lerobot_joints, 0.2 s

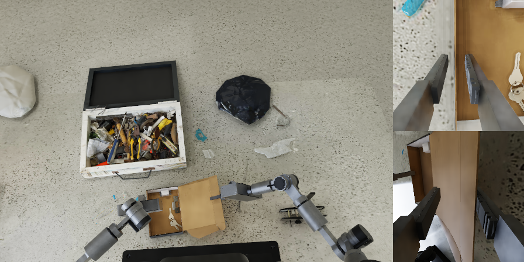R joints 129 -71 -135 -63 82 64 13, 379 -76 110, 5 71 -70, 6 -70 -71, 33. L joints -93 -86 140 -96 1 86 -55, 365 215 47, 18 -6 -98, 8 -99 8, 18. Camera 15 8 1428, 46 -1 -89, -5 -100 -1
{"right_j1.pos": 129.1, "right_j2.pos": -71.4, "right_j3.pos": -135.4, "right_j4.pos": -62.6, "right_j5.pos": 81.7, "right_j6.pos": 63.8, "right_j7.pos": 12.8, "right_grip.pos": 35, "left_j1.pos": -93.1, "left_j2.pos": -86.1, "left_j3.pos": 139.9, "left_j4.pos": -96.4, "left_j5.pos": 0.9, "left_j6.pos": 85.9, "left_j7.pos": -55.0, "left_grip.pos": 20}

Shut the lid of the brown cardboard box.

{"right_j1.pos": 129.7, "right_j2.pos": -71.3, "right_j3.pos": -135.3, "right_j4.pos": -63.6, "right_j5.pos": 81.3, "right_j6.pos": 64.6, "right_j7.pos": 14.1, "right_grip.pos": 35, "left_j1.pos": -93.5, "left_j2.pos": -86.3, "left_j3.pos": 140.0, "left_j4.pos": -97.7, "left_j5.pos": 0.7, "left_j6.pos": 87.8, "left_j7.pos": -55.1, "left_grip.pos": 19}
